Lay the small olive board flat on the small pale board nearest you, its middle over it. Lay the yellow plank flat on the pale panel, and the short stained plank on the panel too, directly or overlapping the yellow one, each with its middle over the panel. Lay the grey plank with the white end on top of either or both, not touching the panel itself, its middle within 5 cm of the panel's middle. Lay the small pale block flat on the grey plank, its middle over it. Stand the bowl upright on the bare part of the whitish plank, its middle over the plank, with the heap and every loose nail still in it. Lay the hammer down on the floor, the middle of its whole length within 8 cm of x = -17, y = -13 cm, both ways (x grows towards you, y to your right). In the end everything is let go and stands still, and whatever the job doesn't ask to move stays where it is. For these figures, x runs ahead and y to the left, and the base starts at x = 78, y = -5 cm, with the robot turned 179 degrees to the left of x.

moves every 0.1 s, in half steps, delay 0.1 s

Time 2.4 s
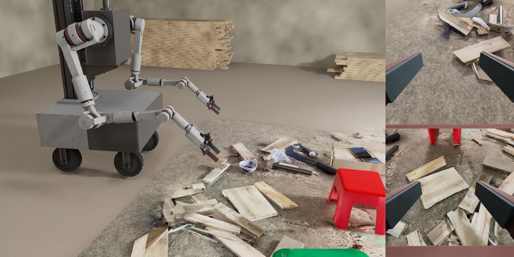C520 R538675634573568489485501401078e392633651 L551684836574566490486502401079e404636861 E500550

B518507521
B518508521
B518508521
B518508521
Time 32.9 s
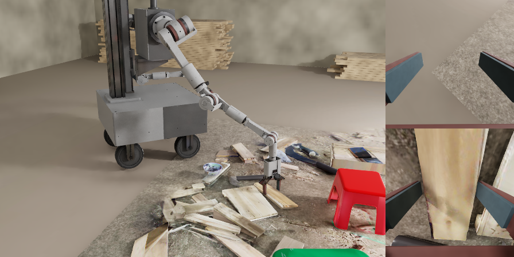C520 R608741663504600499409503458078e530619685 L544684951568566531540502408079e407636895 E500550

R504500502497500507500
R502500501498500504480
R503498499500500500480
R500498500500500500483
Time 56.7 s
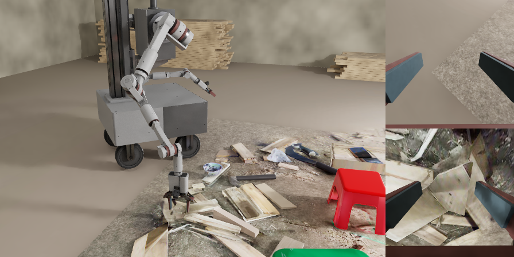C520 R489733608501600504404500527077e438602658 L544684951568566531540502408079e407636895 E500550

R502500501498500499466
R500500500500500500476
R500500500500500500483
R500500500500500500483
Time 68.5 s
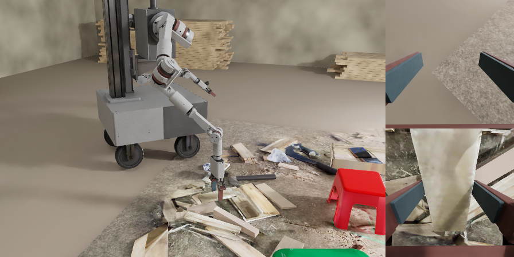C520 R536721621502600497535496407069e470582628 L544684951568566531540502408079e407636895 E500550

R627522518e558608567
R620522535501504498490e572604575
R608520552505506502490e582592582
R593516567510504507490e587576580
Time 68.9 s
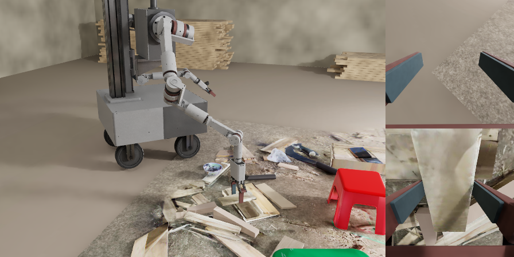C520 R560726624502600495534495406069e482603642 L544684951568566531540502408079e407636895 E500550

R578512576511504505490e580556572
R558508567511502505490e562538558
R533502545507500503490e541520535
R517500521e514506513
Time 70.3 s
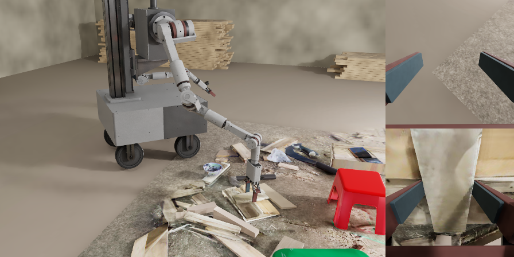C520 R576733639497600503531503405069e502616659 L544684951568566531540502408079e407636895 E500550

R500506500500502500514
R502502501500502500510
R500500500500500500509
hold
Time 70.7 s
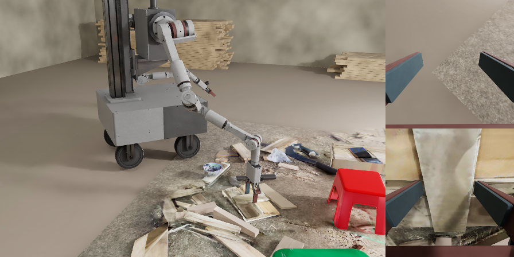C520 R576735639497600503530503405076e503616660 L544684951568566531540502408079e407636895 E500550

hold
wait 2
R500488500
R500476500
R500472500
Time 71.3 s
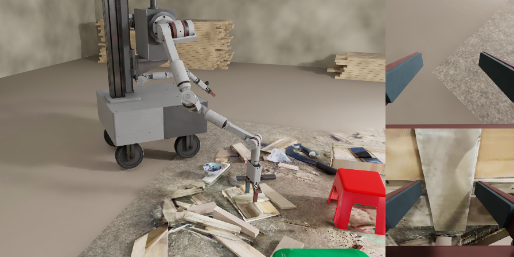C520 R576733639497600503530503405077e502616659 L544684951568566531540502408079e407636895 E500550

R500472500
R499472497
R499472497
R501472498
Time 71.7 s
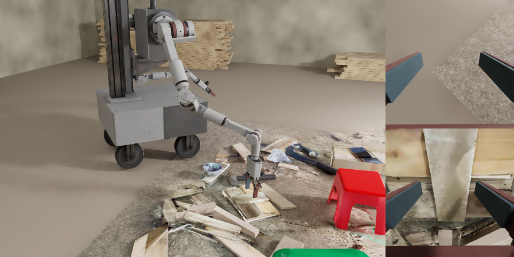C520 R576727639497600503530503405077e499615657 L544684951568566531540502408079e407636895 E500550

R501472498
R501482498
R506486507500502500500
R511484516501504498500
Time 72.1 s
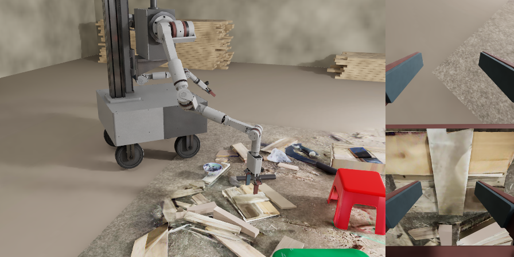C520 R577723640497600503530503405077e497614655 L544684951568566531540502408079e407636895 E500550

R514484517500506496500
R512484518500506496500
R512484518499506497500
R512484516499506497500
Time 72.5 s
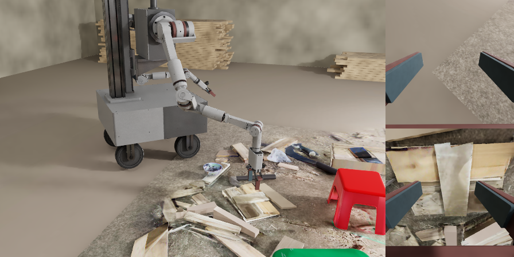C520 R580719643500600503526503403077e496615656 L544684951568566531540502408079e407636895 E500550

R513484519500504496500
R512484518500504496500
R511484516500506496500
R512484516499506497500
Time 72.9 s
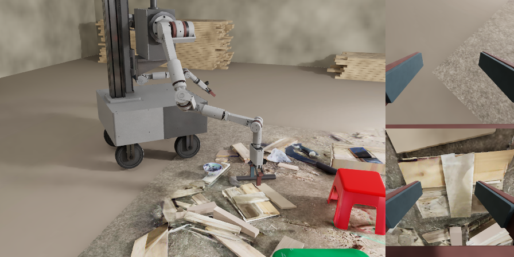C520 R582715647503600502522502402077e495616657 L544684951568566531540502408079e407636895 E500550

R512484518499506497500
R513484519498506495500
R512484518500506496500
R512484518500506496500
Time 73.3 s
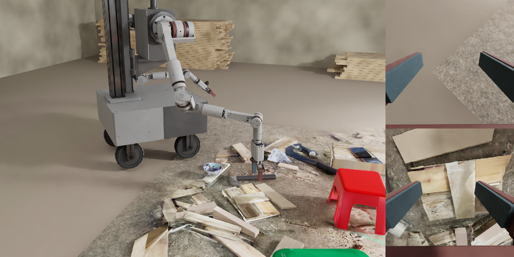C520 R585712651506600501517500401077e494616658 L544684951568566531540502408079e407636895 E500550

R512484516499506497500
R512484518499504497500
R514484517500504496500
R512484518500506496500
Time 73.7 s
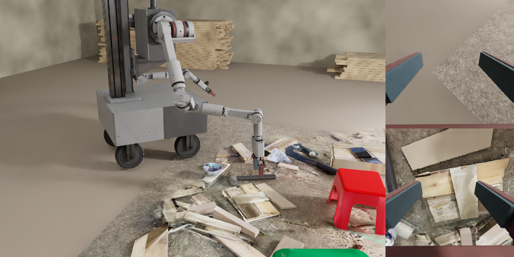C520 R588708655509600500513499401077e494617659 L544684951568566531540502408079e407636895 E500550

R512482518500506496500
R513484519499506497500
R513484519499506497500
R515482520500504496500
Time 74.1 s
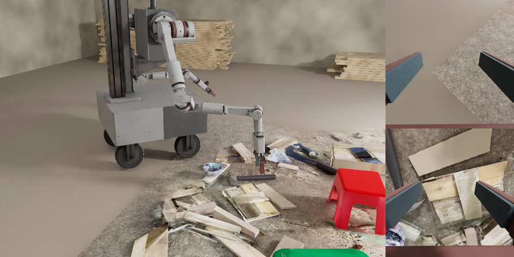C520 R590705658511599499508498400077e494618660 L544684951568566531540502408079e407636895 E500550

R512484518500506496500
R512484516500506496500
R507492510
hold
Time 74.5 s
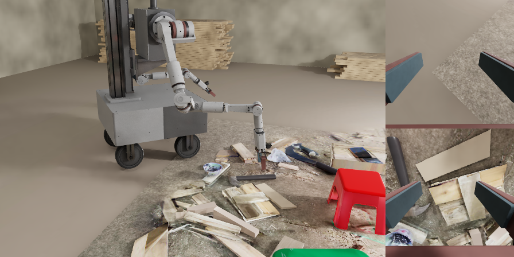C520 R593702662514599499504498400077e494619662 L544684951568566531540502408079e407636895 E500550

hold
hold
R504504500500502500500e505502504
R514518497498512499500e512508516
R528534495496522498500e525516533
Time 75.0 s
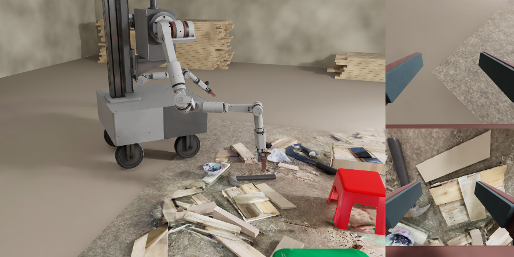C520 R594702662515599498501498400077e495620663 L544684951568566531540502408079e407636895 E500550

R541550501495528496500e535522550
R550564511493534495500e545526566
R553574528493538495500e558524578
R561576546493538495500e566520588
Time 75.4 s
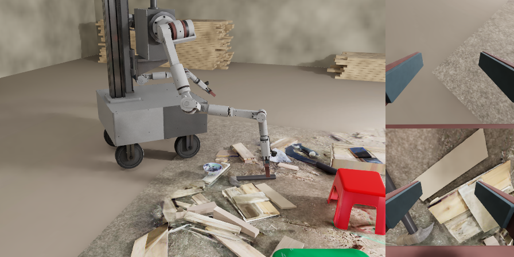C520 R603715661516598489477493403077e503625675 L544684951568566531540502408079e407636895 E500550

R564574567494534493500e575514598
R570568594495528491500e576506605
R573558617495522491500e581496610
R579540639494516489500e580484611
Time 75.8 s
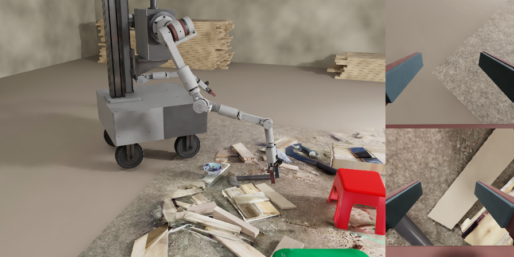C520 R617731676518596479452489413077e518627696 L544684951568566531540502408079e407636895 E500550

R582524656497508488500e578474611
R585508666497502486500e573466604
R581492669501498483500e565460596
R574478665501492483500e552460586
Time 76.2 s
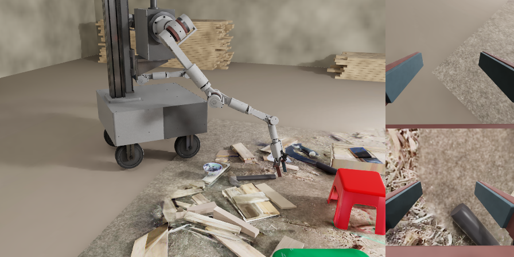C520 R634735708527593474446492416077e534621718 L544684951568566531540502408079e407636895 E500550

R560474653502492486500e546458575
R551470627503490488500e535462559
R536474597504492491500e523472543
R521484557502496495500e511484525
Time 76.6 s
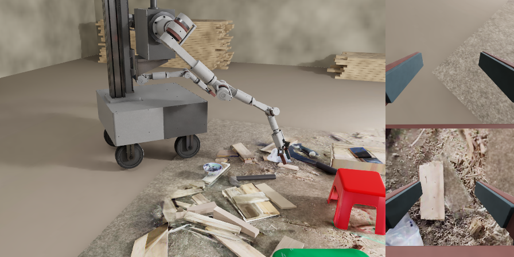C520 R647730737538590477451499413077e543614732 L544684951568566531540502408079e407636895 E500550

R506494522e504494511
R501498503
hold
hold
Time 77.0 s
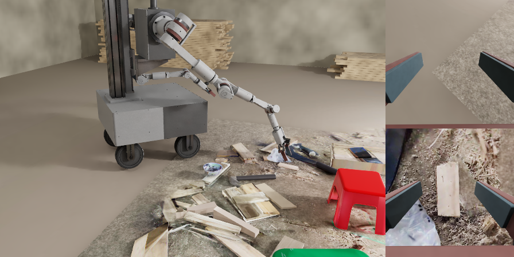C520 R649728743540589478451500413077e545611735 L544684951568566531540502408079e407636895 E500550

hold
R500512500500500500491
R502524501500498500491
R502526501500498500493
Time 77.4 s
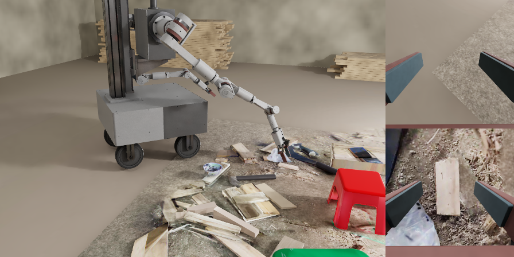C520 R648731743539589479452500412073e547610735 L544684951568566531540502408079e407636895 E500550

R503522497
R503528499
R500530500
R500530500
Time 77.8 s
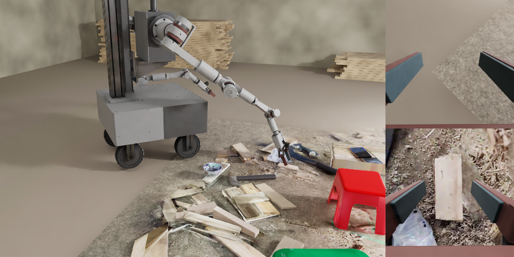C520 R649736743540589479452501412069e551610734 L544685951568566531540501408079e407640895 E500550

R500522500 L500492500
R503512497 L500490500
R510502491e516494498 L500490500
R506502492498498499466 L498492499
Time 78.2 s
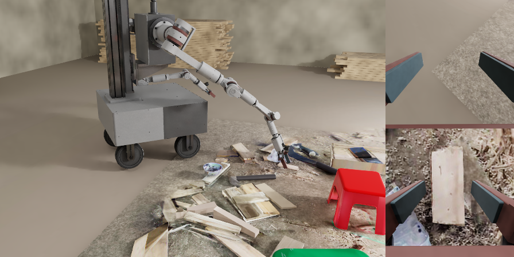C520 R649740743540589479452501412069e554611734 L544685951568566531540501408079e407643896 E500550

R501502498498498499466 L500494500
R498504499500500500477e511488500 L500494500
R500502500500500500484e517484501 L500496500
R499500502501500503484
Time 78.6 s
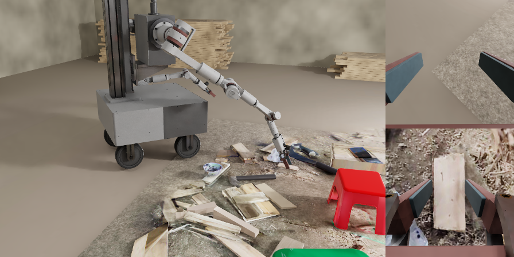C520 R650739742541589478453500412051e554611734 L544684951568566531540501408079e407644896 E500550

R498502499500500500484
R500490500
R499478502
R500470500e422574514 Le499506502
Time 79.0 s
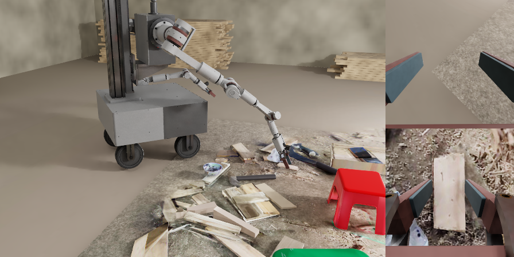C520 R650738742541589478453500412051e551614734 L544684951568566531540502408079e407643896 E500550

R500468500e407594518 Le501516503
R493476501e441556516 L502508501
R493480501
R503474499
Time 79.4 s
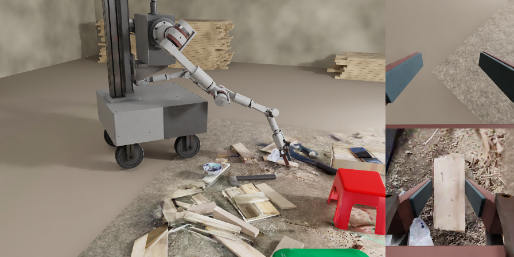C520 R650731741541589478453500412051e540622736 L544684951568566531540501408079e407643896 E500550

R503474499
R503484499
R495490491500498500490
R490486483500496500490
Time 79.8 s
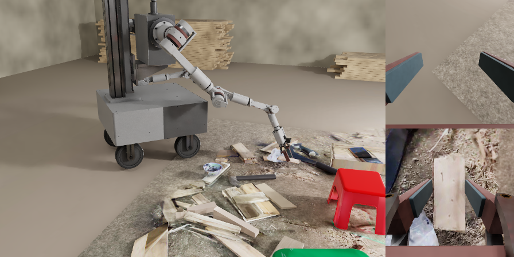C520 R650727741541589479454500411051e537624737 L544684951568566531540501408079e407643896 E500550

R487488479500496500490
R489488480500496500490
R489486480500496500490
R489486480500494500490
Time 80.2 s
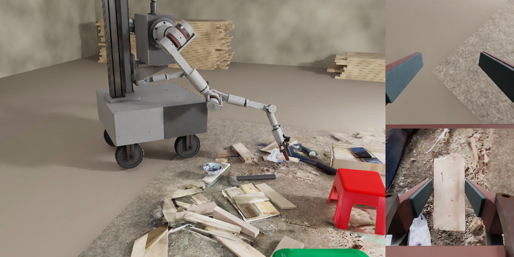C520 R647723738542589481457500410051e530629736 L544684951568566531540501408079e407643896 E500550

R487488479500494500490
R489488480
R489488480500496500490
R490486478500494500490
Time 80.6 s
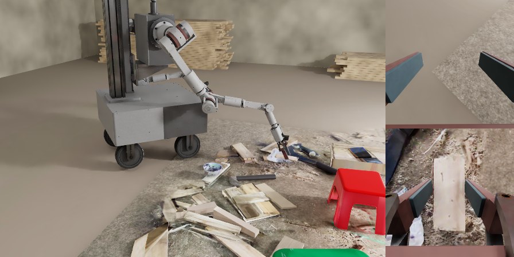C520 R645720734543589483462501408051e525632734 L544684951568566531540501408079e407643896 E500550

R488488477499496502490
R490486478500496500490
R490486478500496500490
R489488475500496500490
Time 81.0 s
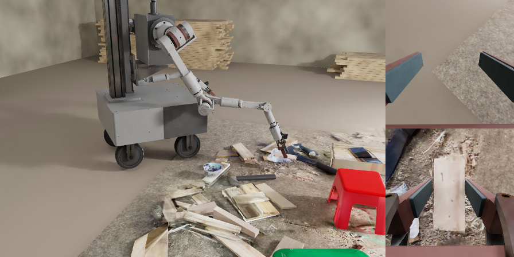C520 R642716731543589486466501406051e520634732 L544684951568566531540501408079e407643896 E500550

R491488476500494500490
R490490478
R490488478498496499490
R491486476498494499490
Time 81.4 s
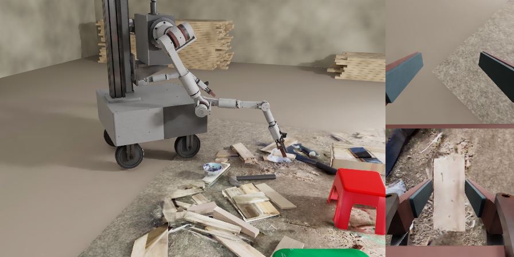C520 R639712727544589488471501404051e516637729 L544684951568566531540501408079e407643896 E500550

R489488475500496500490
R491488476500496500490
R491488476499496502490
R491486476500496500490
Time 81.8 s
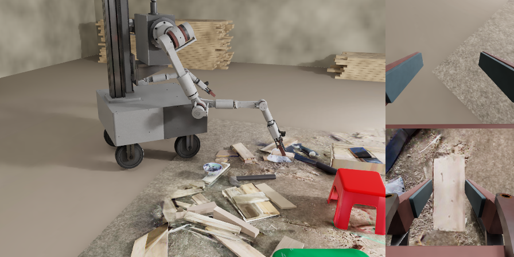C520 R636710724544589490475501403051e513638726 L544684951568566531540501408079e407643896 E500550

R492486474500496500490
R490490474499496502490
R491488476498496499490
R491488476498498499490
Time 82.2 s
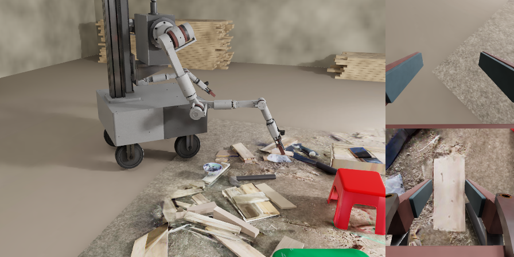C520 R634706720545589492480502402051e510639722 L544684951568566531540501408079e407643896 E500550

R489488475500496500490
R492488474500496500490
R490488474500496500490
R489488475500496500490
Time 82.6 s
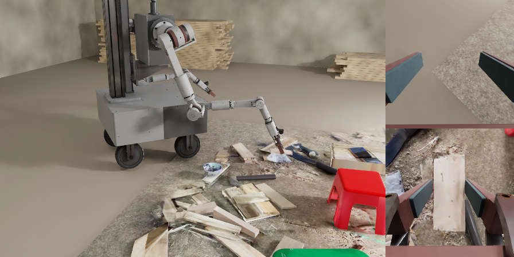C520 R631702716545589495484502401051e507640719 L544684951568566531540501408079e407643896 E500550

R490488474499498502490
R493488475499496502490
R499496482
R502502490
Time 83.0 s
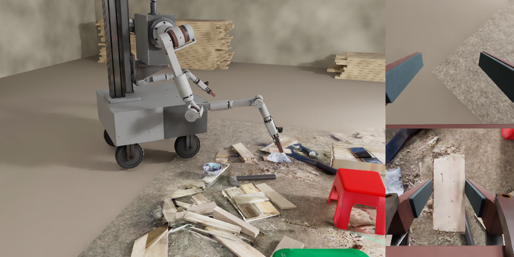C520 R628699712545589497489502401051e506641715 L544684951568566531540501408079e407643896 E500550

R502504495
R502504495
R502502495
hold
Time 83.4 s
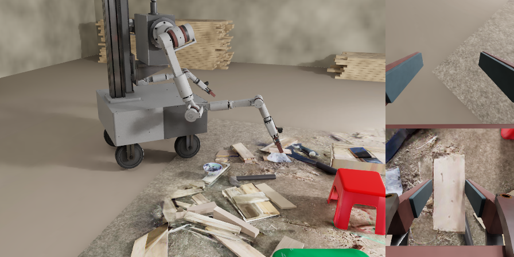C520 R628700712545589497489502401051e506641715 L544684951568566531540501408079e407643896 E500550

hold
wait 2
R495506496e495502498
R482522486501496503490e486504487
R465540471501488507490e478504471
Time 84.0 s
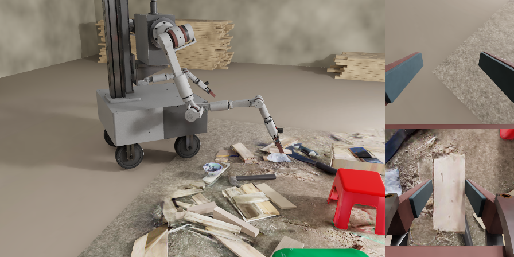C520 R628700711545589497489502401051e505641713 L544684951568566531540501408079e407643896 E500550

R448556453502484510490e468504458
R438566438504484511490e461504446
R426568424504482511490e454500436
R417564411505480509490e446496430
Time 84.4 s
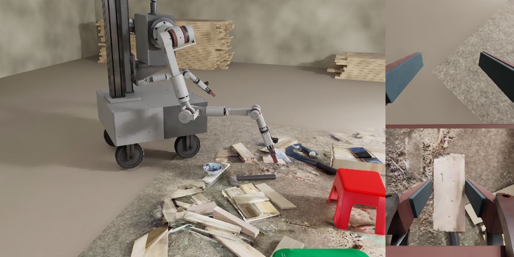C520 R616713701538592505501504400051e498641704 L544684951568566531540501408079e407643896 E500550

R413556400505480504490e442492424
R414546392504480502490e441486421
R417534387504482502490e445480421
R422518380503484499490e447474422
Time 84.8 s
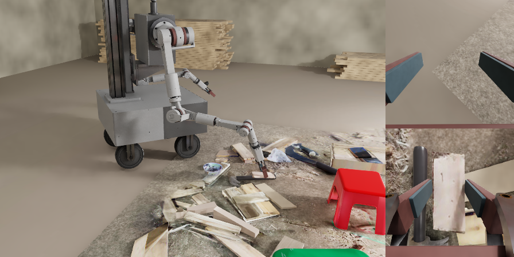C520 R599723680535593514518509402051e486639688 L544684951568566531540501408079e407643896 E500550

R430504380501484494490e448470425
R440494384499486493490e452468431
R447486392497490492490e459468438
R459480403497492492490e464470447
